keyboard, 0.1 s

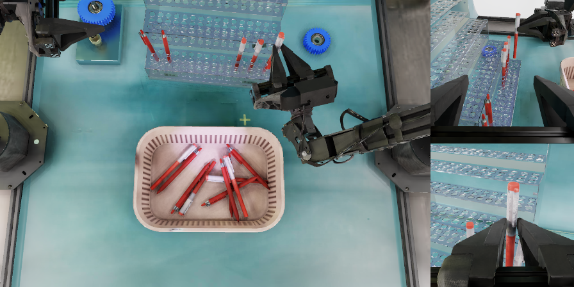R 136 613 317, -25 3 97, 97 -2 25, 9. L -187 524 342, 99 13 9, 9 -1 -100, 62. Camera 793, 2 98 21, 100 -2 0

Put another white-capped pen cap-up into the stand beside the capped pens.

R> d1 f2 w1 x9
